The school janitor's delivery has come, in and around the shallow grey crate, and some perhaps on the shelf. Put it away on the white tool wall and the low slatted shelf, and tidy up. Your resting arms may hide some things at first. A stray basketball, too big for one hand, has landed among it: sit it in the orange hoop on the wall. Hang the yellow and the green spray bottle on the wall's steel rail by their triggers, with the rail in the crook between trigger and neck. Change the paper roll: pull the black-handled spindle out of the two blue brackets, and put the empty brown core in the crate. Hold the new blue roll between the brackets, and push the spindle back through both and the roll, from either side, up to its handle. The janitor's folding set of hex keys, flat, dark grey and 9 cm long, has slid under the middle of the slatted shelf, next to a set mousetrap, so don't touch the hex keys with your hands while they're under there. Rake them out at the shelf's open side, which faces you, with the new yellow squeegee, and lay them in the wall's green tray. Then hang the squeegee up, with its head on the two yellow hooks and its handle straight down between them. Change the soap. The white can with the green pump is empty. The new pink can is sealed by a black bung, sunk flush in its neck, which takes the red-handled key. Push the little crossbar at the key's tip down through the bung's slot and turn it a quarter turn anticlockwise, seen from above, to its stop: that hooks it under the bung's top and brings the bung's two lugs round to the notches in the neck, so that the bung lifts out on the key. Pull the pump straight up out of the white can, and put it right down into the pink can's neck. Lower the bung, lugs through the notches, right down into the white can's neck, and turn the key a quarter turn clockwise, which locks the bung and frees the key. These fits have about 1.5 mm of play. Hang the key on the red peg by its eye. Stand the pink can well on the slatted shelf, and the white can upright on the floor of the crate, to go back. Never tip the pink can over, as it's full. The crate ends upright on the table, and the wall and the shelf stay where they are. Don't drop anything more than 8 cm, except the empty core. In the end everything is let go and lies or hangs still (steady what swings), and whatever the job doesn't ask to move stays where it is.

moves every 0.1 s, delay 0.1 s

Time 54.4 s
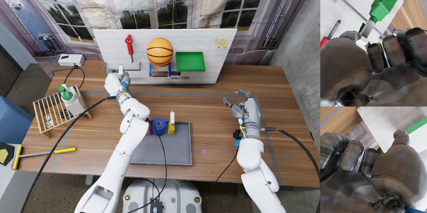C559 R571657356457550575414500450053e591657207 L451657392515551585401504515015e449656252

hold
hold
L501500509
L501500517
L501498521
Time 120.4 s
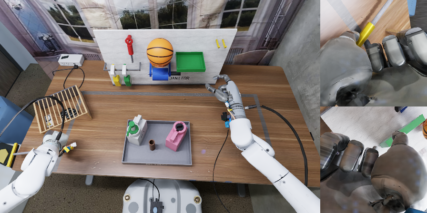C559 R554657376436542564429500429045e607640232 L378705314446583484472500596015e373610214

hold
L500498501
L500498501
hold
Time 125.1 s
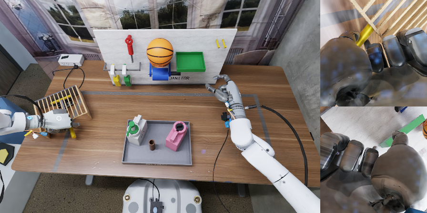C559 R554657376436542564429500429045e607640232 L385701340480593530579498561015e381616247

L515500474
L516503464
L514505462
L516504462
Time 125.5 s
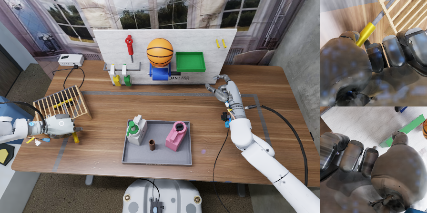C559 R554657376436542564429500429045e607640232 L393700330481593531579496562015e376614235

L516504462
L515505462
L516505461
L517505460e498499465
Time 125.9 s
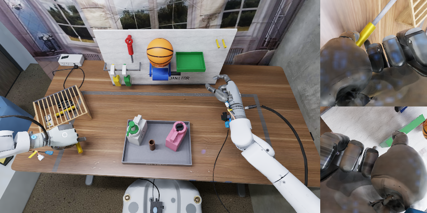C559 R554657376436542564429500429045e607640232 L399700320481593531578495562015e373609223

L518506459e502521460
L520503466
L518499474
L516498480500499499490
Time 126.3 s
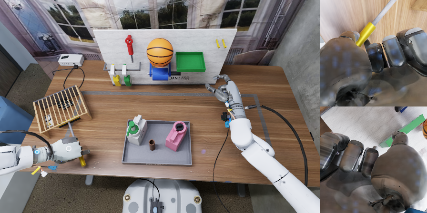C559 R554657376436542564429500429045e607640232 L405701306479593530579498561015e373612210

L516498484499498499490e505516480
L519496488498496498490e506515484
L522494492498495497490
L527491493498493497490
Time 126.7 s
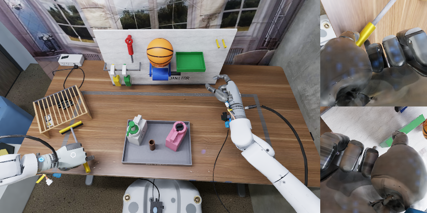C559 R554657376436542564429500429045e607640232 L412700300480594527577498564015e375617203

L531492491497491497490
L535492489496491497490
L535492489495491497490
L534492489496493496490
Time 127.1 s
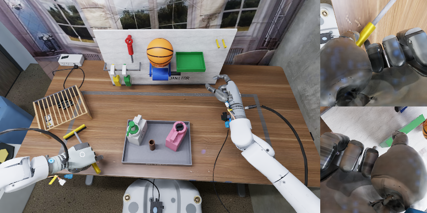C559 R554657376436542564429500429045e607640232 L426695296481596518566499575015e376619198

L533493489496494496490
L532494489496495496490
L532493489496496496490
L531493488496496496490
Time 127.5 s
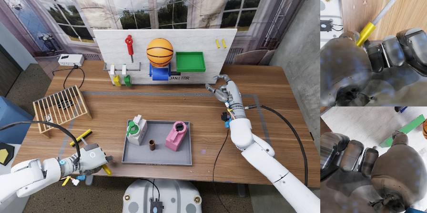C559 R554657376436542564429500429045e607640232 L437693293484598512560500580015e377620196

L531493489497495497490
L520497492498497498490
L509499495
hold
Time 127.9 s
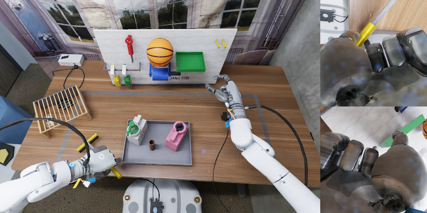C559 R554657376436542564429500429045e607640232 L446690290487599508557500582015e377621196

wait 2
L496483500
L493465500
L491464504
L491473505502499501490
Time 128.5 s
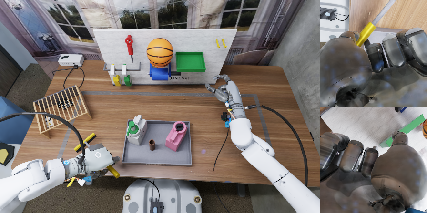C559 R554657376436542564429500429045e607640232 L445681290488599507556501583015e377620195

L488486509503498502490
L486494514504497502490
L476498525507493503490
L467498536509490504490
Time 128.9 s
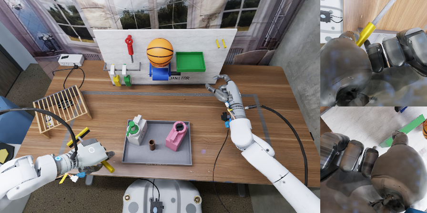C559 R554657376436542564429500429045e607640232 L438677295484598512552498585015e377620195

L460499544510489504490
L458499548511488503490
L457500548511487503490
L458500548510487503490
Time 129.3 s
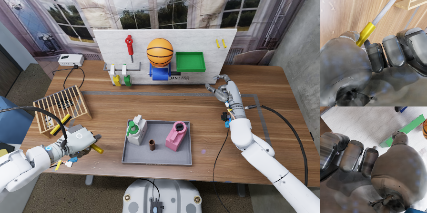C559 R554657376436542564429500429045e607640232 L421677314476594524537486592015e377623197

L458501548509487502490
L458501549509487501490e504514518
L458501549509486501490e504515522
L459501550509485500490
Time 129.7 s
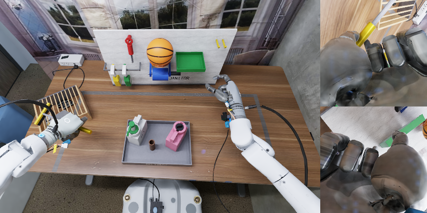C559 R554657376436542564429500429045e607640232 L406678332469590530522476595015e378626202

L459502550507484499490
L458502550505484498490
L458501551503484498490
L457501551501484497490
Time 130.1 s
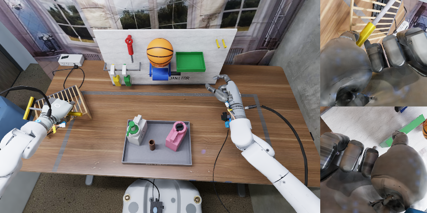C559 R554657376436542564429500429045e607640232 L389680351464588529499469595015e381631214

L457501551497483496490
L457501550494482495490
L459499550491483495490
L460498549488484494490
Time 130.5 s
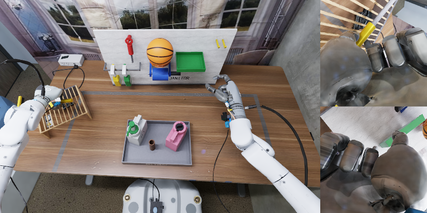C559 R554657376436542564429500429045e607640232 L371683369463592513474477594015e385632236

L478494533493491496490
L495490517499497499490
L501496504
hold
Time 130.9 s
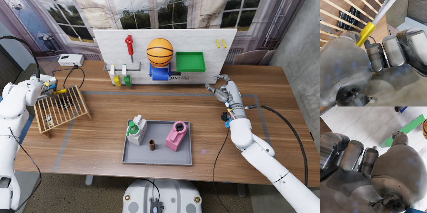C559 R554657376436542564429500429045e607640232 L364682379466594501463486592015e391628253

hold
hold
L516502480502506503490
L533505460503512506490
L538511443501515507490
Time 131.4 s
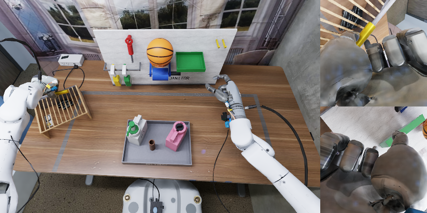C559 R554657376436542564429500429045e607640232 L368681376464593505468483593015e389629248

L535512438500514507490
L531509438501513507490
L532509437500513507490
L531508436499514507490e486479440
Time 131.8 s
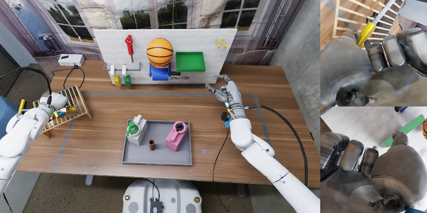C559 R554657376436542564429500429045e607640232 L384684350457589516491478597015e380629219

L531508436499514506490e491479441
L531508436498514506490
L532509436498514506490
L533509438497515505490
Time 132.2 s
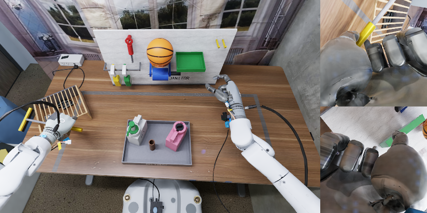C559 R554657376436542564429500429045e607640232 L396685327453584526513478597015e378623198

L534510439496515504490
L535510446495515503490
L536511452494515502490
L533511465494513501490
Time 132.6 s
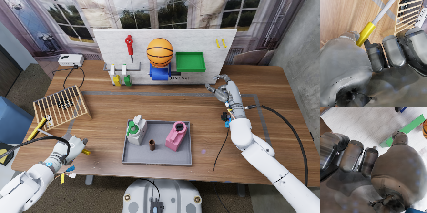C559 R554657376436542564429500429045e607640232 L411689306455584531535485592015e379618183

L530511475494511499490
L528511489494510498490
L528512497493509497490
L526513508493508496490
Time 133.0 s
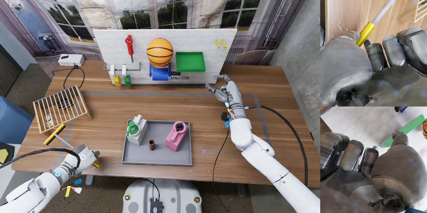C559 R554657376436542564429500429045e607640232 L422694299462588529547492588015e378615186

L525514516493507495490
L517512520495505495490
L510509520496504497490
L498509521498502499490
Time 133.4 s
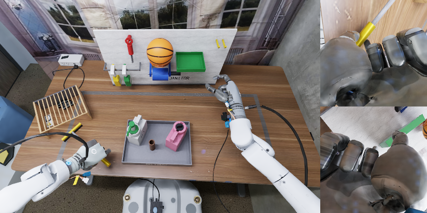C559 R554657376436542564429500429045e607640232 L430699304470593523552495585015e374615199

L490507524499501500490e501510520
L484507525e503515516
L484504528
L483502528502500500490
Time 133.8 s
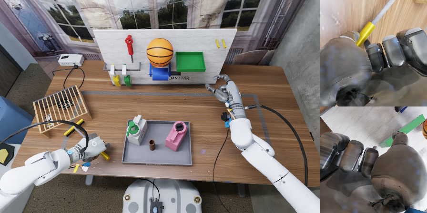C559 R554657376436542564429500429045e607640232 L425702314472593522553496585015e374617209

L483502526e503511515
L484503525e505516514
L486501527501499500490
L485500527502499501490
